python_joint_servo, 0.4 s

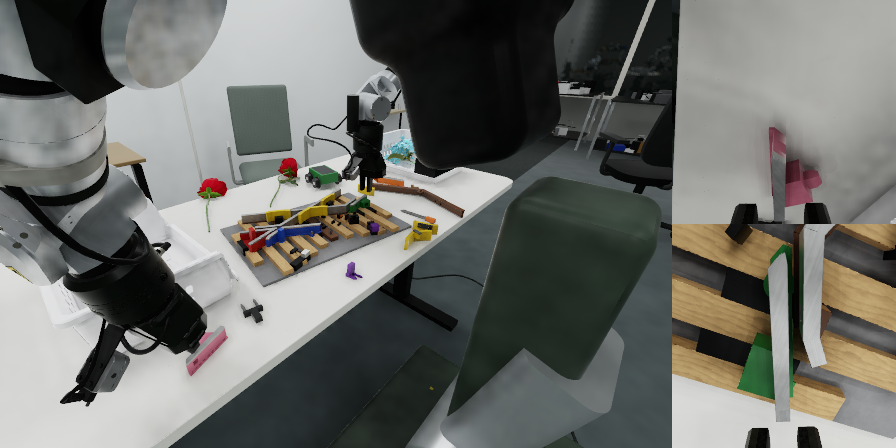R joints -75 -55 98 -92 -63 48 -122, 303 -219 71, 0 0 -100, 97 23 0, 17. L joints 17 64 -11 -89 89 40 0, 107 439 67, 8 -26 -96, 94 35 -2, 26. Camera -295 509 447, 62 -62 -48, -70 -71 0
right.servo_j([-1.304, -0.961, 1.709, -1.605, -1.108, 0.830, -2.134])
right.gripper.move(0.017)
left.servo_j([0.301, 1.120, -0.190, -1.557, 1.553, 0.696, -0.001])
left.gripper.move(0.026)

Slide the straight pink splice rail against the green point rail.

right.gripper.move(0.016)
left.servo_j([0.293, 1.105, -0.194, -1.531, 1.552, 0.688, 0.026])
left.gripper.move(0.025)
